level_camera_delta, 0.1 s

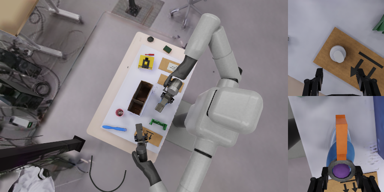R 153 1044 171, -6 99 -12, -83 1 55, 43. L -21 1163 -73, -4 94 34, 99 0 12, 55. Camera 1240, 0 98 19, 100 0 0

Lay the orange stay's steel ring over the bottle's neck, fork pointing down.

R500500499501500500457 L500500500500500500501
